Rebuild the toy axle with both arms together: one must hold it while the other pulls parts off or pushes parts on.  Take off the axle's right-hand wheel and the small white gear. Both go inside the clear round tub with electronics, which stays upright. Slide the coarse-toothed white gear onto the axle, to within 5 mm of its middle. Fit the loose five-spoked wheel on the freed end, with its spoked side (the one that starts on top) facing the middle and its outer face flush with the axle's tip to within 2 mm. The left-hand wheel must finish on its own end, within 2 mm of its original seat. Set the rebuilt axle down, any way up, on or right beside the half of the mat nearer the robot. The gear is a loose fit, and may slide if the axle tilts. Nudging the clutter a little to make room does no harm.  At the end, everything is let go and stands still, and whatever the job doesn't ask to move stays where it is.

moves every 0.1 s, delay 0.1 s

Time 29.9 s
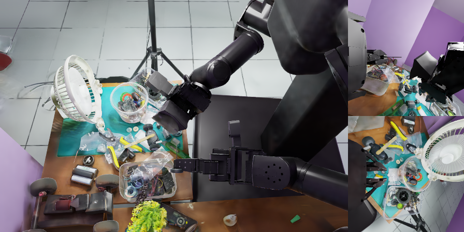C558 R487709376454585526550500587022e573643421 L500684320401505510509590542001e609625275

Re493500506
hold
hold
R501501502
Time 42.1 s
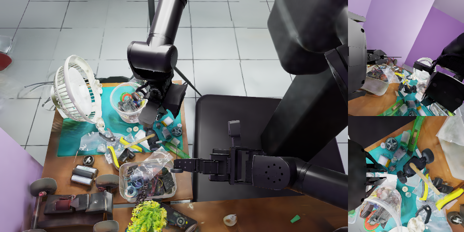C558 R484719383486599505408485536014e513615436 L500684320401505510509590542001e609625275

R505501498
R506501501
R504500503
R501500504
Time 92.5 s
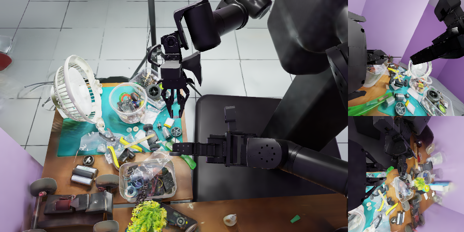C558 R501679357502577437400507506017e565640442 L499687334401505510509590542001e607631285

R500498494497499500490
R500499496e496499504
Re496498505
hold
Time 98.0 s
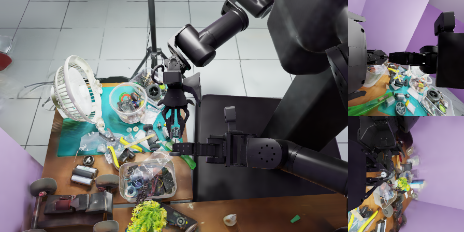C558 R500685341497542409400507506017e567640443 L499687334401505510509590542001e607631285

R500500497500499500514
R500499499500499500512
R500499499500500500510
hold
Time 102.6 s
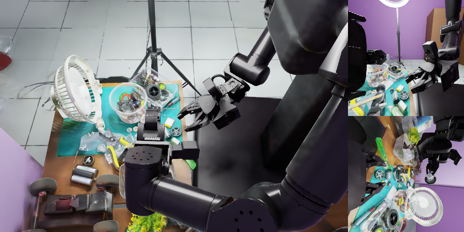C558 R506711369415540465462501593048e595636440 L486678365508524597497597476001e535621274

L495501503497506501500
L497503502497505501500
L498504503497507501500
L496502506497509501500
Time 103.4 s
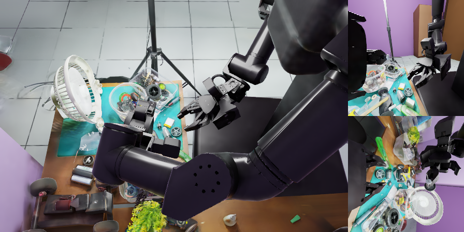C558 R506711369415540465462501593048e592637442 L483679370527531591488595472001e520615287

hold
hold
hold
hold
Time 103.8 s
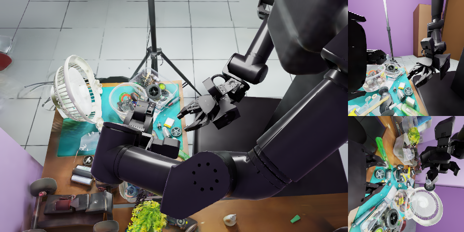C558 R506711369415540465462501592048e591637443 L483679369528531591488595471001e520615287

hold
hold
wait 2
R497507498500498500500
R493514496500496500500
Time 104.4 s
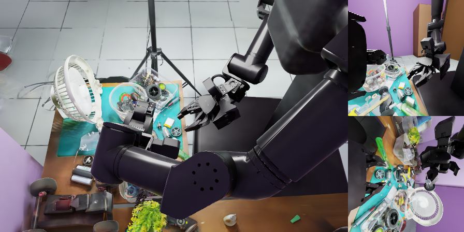C558 R506711369416540465462501592048e591637443 L483679369528531591488595471001e520615287

R494510497
R494508497500498500500
R495509495
R495509496500498500500
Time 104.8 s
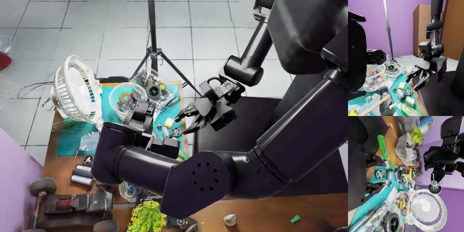C558 R504716368417540462458500591048e587639441 L483679369528531591488595471001e520615287

R495506495e486503498
R494505496e486503498
R494504495
R496503497
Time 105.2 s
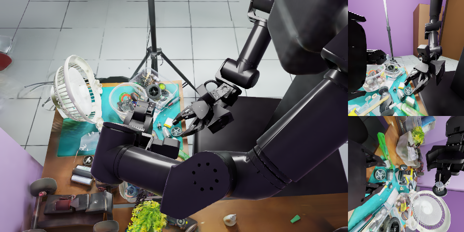C558 R502719367417540461457500590048e583640440 L483679369528531591488595471001e520615287

R497502496
R496503496
R496503496
R498501497e492501500
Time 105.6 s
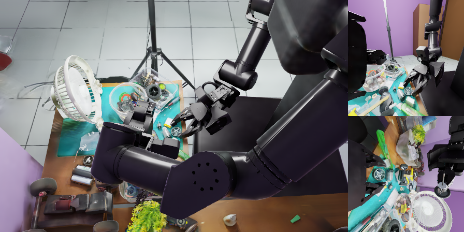C558 R500720366417540461457500590048e581640438 L483679369528531591488595471001e520615287

R500501499e494501502
hold
hold
hold
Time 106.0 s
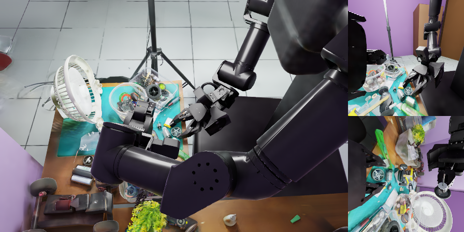C558 R500720365417540460457501590048e580641438 L483679369528531591488595471001e520615287

R501501500501500500494
R501501500501500500494
R500501500500500500495
hold
hold
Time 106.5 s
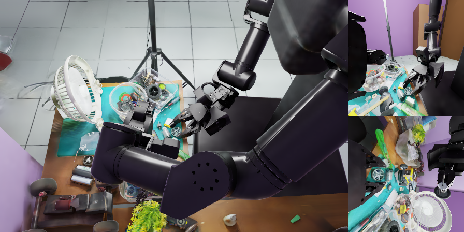C558 R499720366417540461457500590043e580641438 L483679369528531591488595471001e520615287

hold
hold
R500502500
R500502500
R501502500500500500460
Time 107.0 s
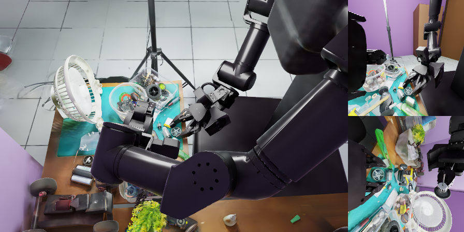C558 R499720365417540461457500590043e580641438 L483679369528531591488595471001e520615287

R501502500500500500460
R502503500501500499463
R502503501501500499463
R502502501501499499463
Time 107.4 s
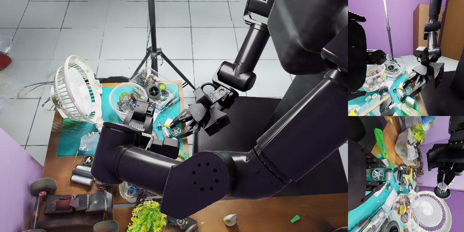C558 R499720365417539461458500591038e579641438 L483679369528531591488595471001e520615287

R502502501
R502502501
R502502501
R502502501
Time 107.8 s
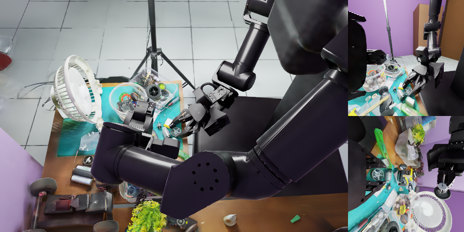C558 R499720365417540461457500590038e579641438 L483679369528531591488595471001e520615287

R502502501
R502502501
R502502501
R502502501
R502502501
R502502501
R502502501
R502502501
R502502501
R504489502498501495490
R507476503496501490490
R506469500493502488490
R502468496491503488490
R501472495491503487490
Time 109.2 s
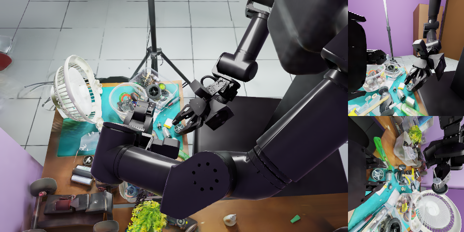C558 R502714366424551460460512591038e583638447 L483679369528531591488595471001e520615287

R501475495492503486490
R499475495492503485490
R498475496491503485490
R497475497491503486490
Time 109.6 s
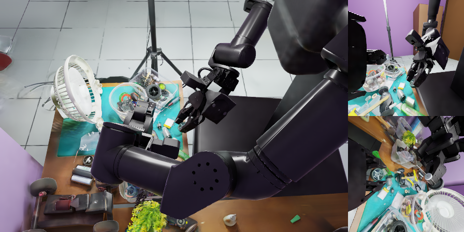C558 R505706363437563455468531589038e585635453 L483679369528531591488595471001e520615287

R498476497492503486490
R498476497493504486490
R497476497493504486490
R496477497492503486490
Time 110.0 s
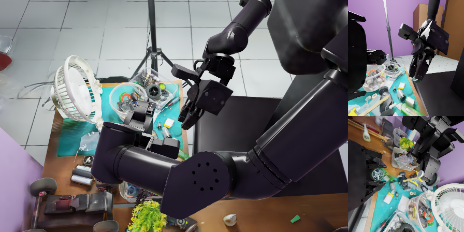C558 R507699361451571450481548586038e583635455 L483679369528531591488595471001e520615287

R494477497492504486490
R493477498493504486490
R493477498492504486490
R487477500493504487490e491505492
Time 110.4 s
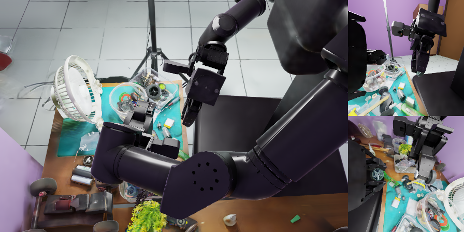C558 R509691359467575442497560580038e581635454 L483679369528531591488595471001e520615287

R482478503494504488490e487506491
R475479505494504489490
R472480508495504488490
R478487506497503494490
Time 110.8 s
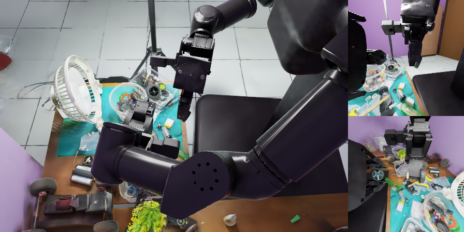C558 R505683359481574436512567573038e576637452 L483679369528531591488595471001e520615287

R486495503
R496499501
R497499501
R497499501
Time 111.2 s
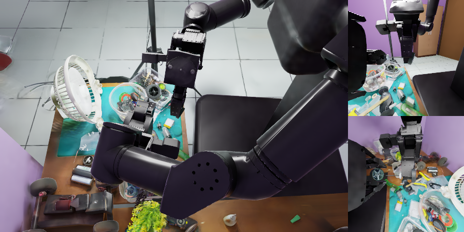C558 R501681360482574435515568572038e572637452 L483679369528531591488595471001e520615287

R497499501
R497499501
R498499500
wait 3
R494501501
R490502502
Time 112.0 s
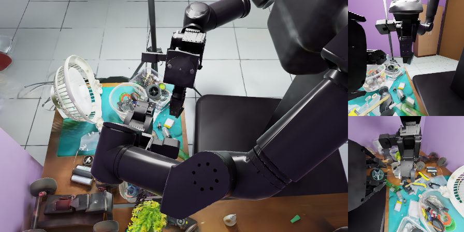C558 R500681361481574435516568572038e572637452 L483679369528531591488595471001e520615287

R490502502
R492501502
R493501502
R492502502
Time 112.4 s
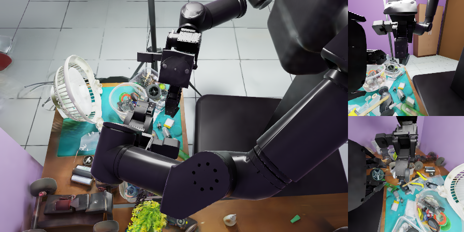C558 R497682361481574435516568572038e569637452 L483679369528531591488595471001e520615287

R494502502
R498499502
R501497503
R502498502
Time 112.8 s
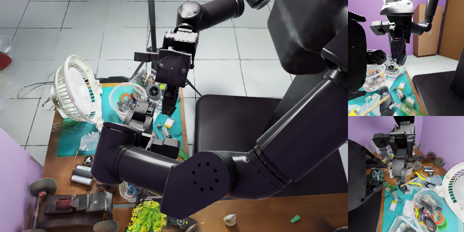C558 R495681362481573435516568572038e568637452 L483679369528531591488595471001e520615287

R501500502
R501501502
R501501501
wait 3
R501503500
R500505499
R501503500
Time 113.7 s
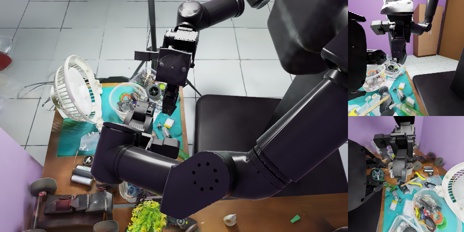C558 R495681362481574435516568572038e568637452 L483679369528531591488595471001e519615287

R502499501
R501498500
hold
hold
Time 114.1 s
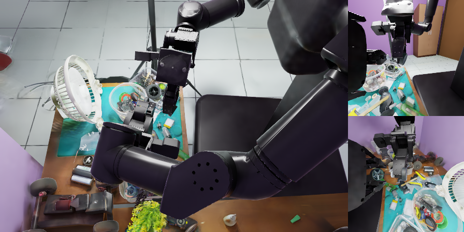C558 R495682363481574435516568572038e568637452 L483679369528531591488595471001e519615287

hold
R499499501
R497498502
R497498503
R498498502
R500499502
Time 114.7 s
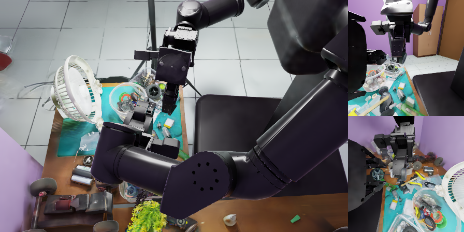C558 R495681363482573435516568572038e568637453 L483679369528531591488595471001e519615287

R500499502
R500499502
R500499502
R501499502
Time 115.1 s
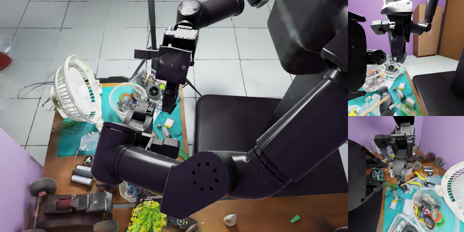C558 R495681364481573435516568572038e568637453 L483679369528531591488595471001e519615287

R501499502
R500499502
R499499501
R498500501
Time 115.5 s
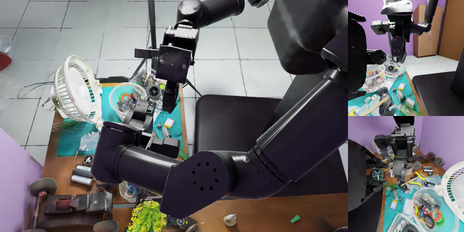C558 R495680364481573435516568572038e568637453 L483679370528531591488595472000e519615288

R498500501
R497500501
R497500501
R496501500500497497490
R496502499499495494490
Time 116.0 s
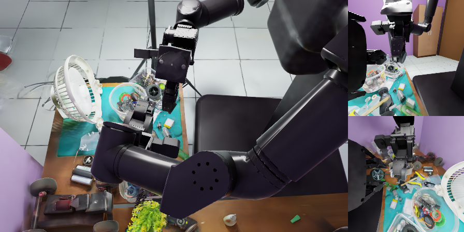C558 R495680364483574434516568572038e567637453 L483679370528531591488595472000e519615288

R496502499499494494490
R496501500499494494490
R497501500499493494490
R497501500499493494490
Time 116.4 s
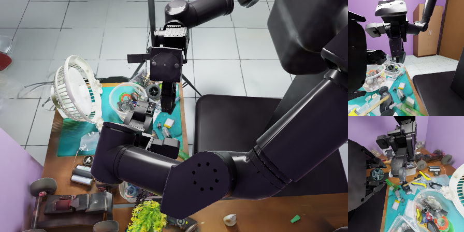C558 R495681363496573432516568572038e559636453 L483679369528531591488595471001e519615287

R497501500499494494490
R497501500499494493490
R497500501500496496490
R497500501
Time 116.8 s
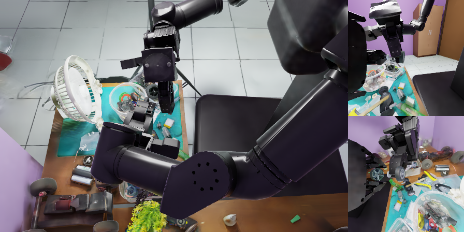C558 R495681363509571430516568572038e551634452 L483679369528531591488595471001e519615287

hold
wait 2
R498500500500498498490
R496501500499496496490
R494501499499495495490
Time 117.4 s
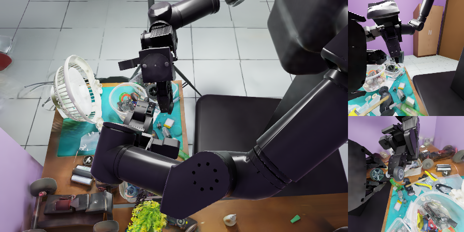C558 R494681363512571430516568572038e547634452 L483679369528531591488595471001e519615287

R493501499499495495490
R496501499500497497490
R497500500
R498500500
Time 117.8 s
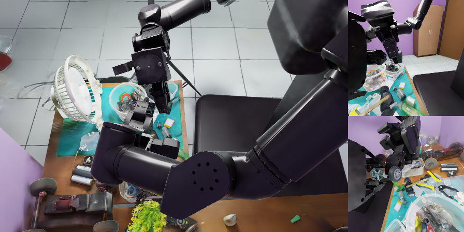C558 R493681363520569431515568572038e541632450 L483679369527531591488595471001e519615287

R498500500
R498500500
R498500500
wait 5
R499500500500501500519
R499500500500501500519
R499500500500500500516
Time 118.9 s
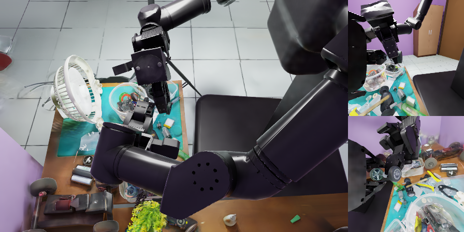C558 R492681363519569431516567572045e541632450 L483679369528531591488595471001e519615287

R503500499500499500505
R502500499
R502500499
R502500500
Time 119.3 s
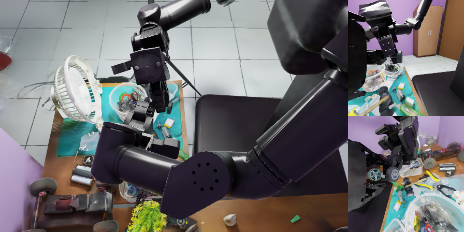C558 R492681363519570431516567572055e541632450 L483679369528531591488595471001e520615287

hold
hold
R508498501499498504500
R515495502498495508500
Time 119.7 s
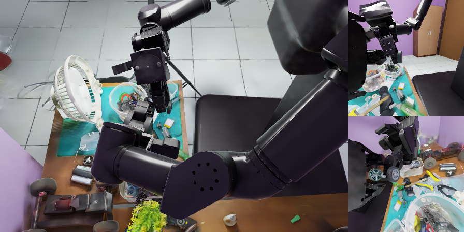C558 R493681363519570431515568572055e542632450 L483679369528531591488595471001e520615287

R521492505497493512500 L501502500499497500500
R524491508497492515500 L502503501498494501500
R519495515496492516500 L504505500496490501500
R513499520496491516500 L505506501495487501500
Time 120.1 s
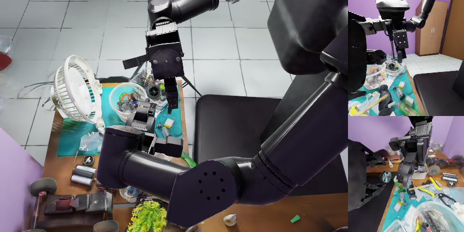C558 R501679365514570430494571570055e549633455 L484681369522535591489594467001e524617284

R506502525497492516500 L507507502494485500500
R504502525497492517500 L508508503493483499500
R503503526497492516500e514484532 L508507503493483499500
R504502525497492516500e513477538 L509508503493483499500
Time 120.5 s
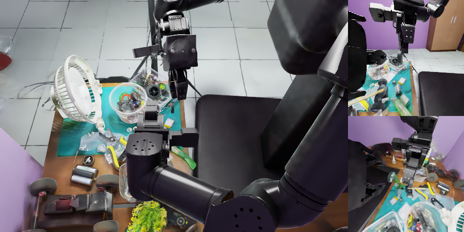C558 R504679374506568427469571564055e557631462 L485685370500546589498589455001e538624275

R506504527498491517500 L509507503493483499500
R509504525498490516500 L510507503494483498500
R509504525498491515500 L509507503494484497500
R509504524497491515500 L509508503493484497500
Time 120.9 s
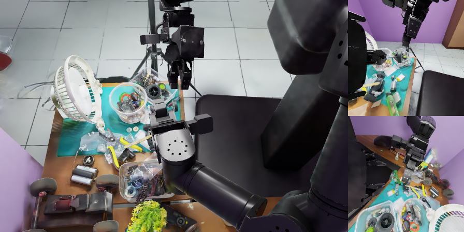C558 R504680384498566425445562556055e562621476 L487690370480556580513583446001e553628270

R510506524497491515500 L508508502493483497500
R510506525498491515500 L509508503494483496500
R510506525498491515500 L509508504494483495500
R510506525497491515500 L509508503494483495500
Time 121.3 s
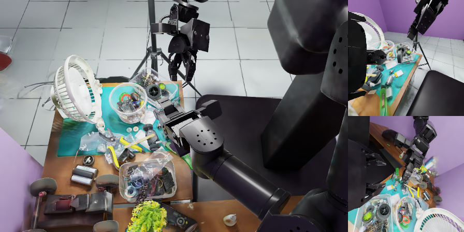C558 R506681393493561421425549545055e569611485 L490694370464566566532575442001e565633272

R510507526497491514500 L509508503495483495500
R509508527498491514500 L508509503495483495500
R507507527498492515500 L508509504495483494500
R506507527498492515500 L509509504496483493500
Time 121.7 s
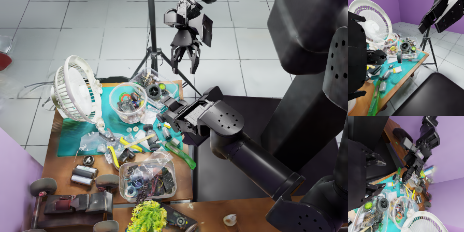C558 R509683403490555417410531532055e573604489 L492699370455574549552567446001e574637281

R507507527498492515500 L509509503496484493500
R506506527497492516500 L509511502496484493500
R505507527497492515500 L509512502496483493500
R504507524498493513500 L509511502497485493500
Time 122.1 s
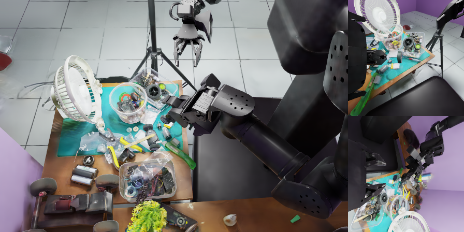C558 R512684412488549413402510519055e576603490 L495703371452582532570558458001e580641292

R501505517499496509500 L506507502499490495500
R499502508500498504500 L505508500498489495500
R498500502 L506510500497486493500e497503521
R498499500 L506507502499490495500e493502512
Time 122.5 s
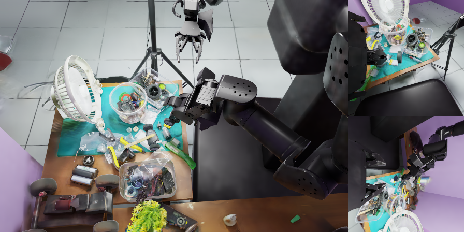C558 R513686418488547412401500513055e577606488 L498706371455587521582550470001e583643302

L503505502499492497500
L503506500499491496500
L504506502499491495500
L504505499499493496500e491501506
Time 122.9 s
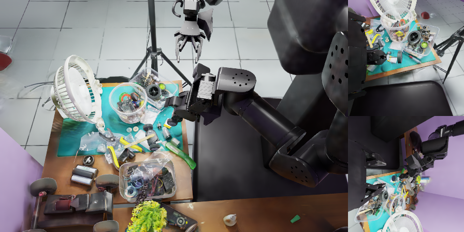C558 R513686418488547412401500513055e577606488 L500709372458590514588544481001e581643308

L503505499499493497500e488501504
L502505500499492496500
L503505502500493496500
L500502500500496499500
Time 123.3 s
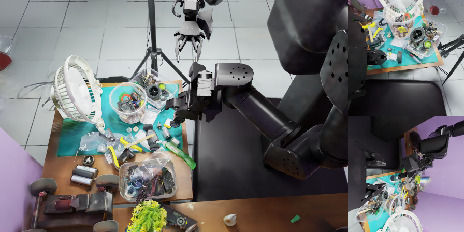C558 R513686418488547412401500513055e577606488 L502711372463592509592538491001e579644312

L499501497e494500496
Le494500495
hold
hold
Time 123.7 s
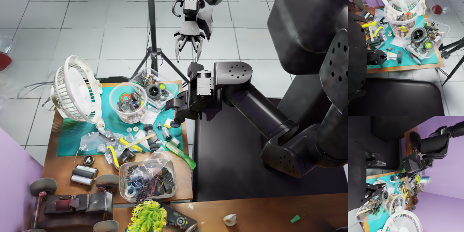C558 R513686418488547412401500513055e577606488 L502711372463593507593537493001e578644313

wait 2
L500507500
L501513500
L502514500
L502509500e490500494
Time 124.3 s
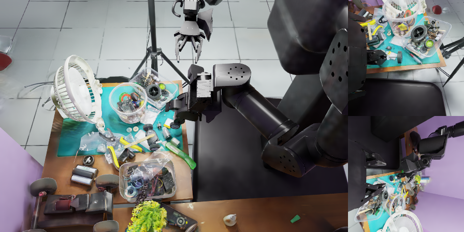C558 R513686418488547412401500513055e577606488 L502714372462592507592538493001e577644313

L501507500e487500493
L499506500
L500507500
L501507500
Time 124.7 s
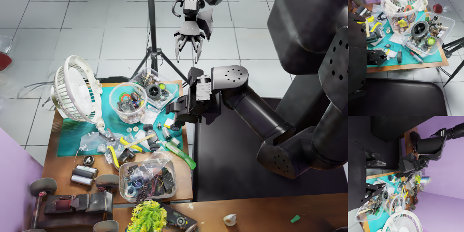C558 R513686418488547412401500513055e577606488 L502717372463592507592538493001e574644311

L501507501
L500507501e490500496
L501505500e490500495
hold
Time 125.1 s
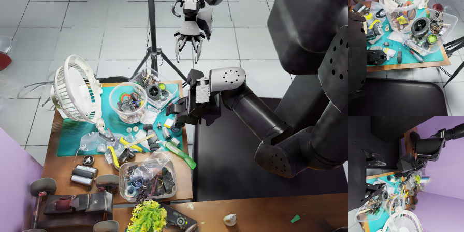C558 R513686418488547412401500513055e577606488 L502720372463592508592538494001e573644311

L502501499
L501501499
L501501499
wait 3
L501502499
L501502499
L501502499500500499514
L501502499500500499508
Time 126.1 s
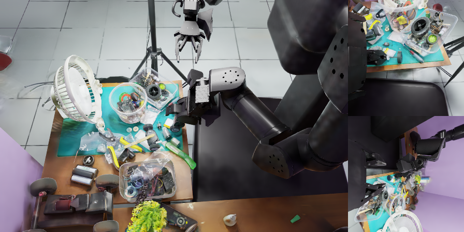C558 R513686418488547412401500513055e577606488 L502720372463592508592538493001e572644311

L500501500500500500505
L498498502
L498498503
L498498502
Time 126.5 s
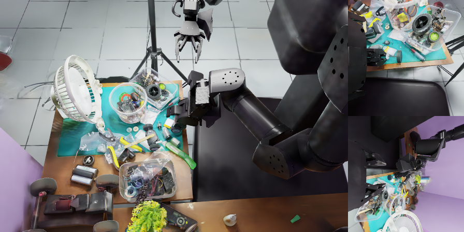C558 R513686418488547412401500513055e577606488 L502721371464593507593537493007e572644311

L500493503
L503488502
L508481502e493500490
L511475501e492499487
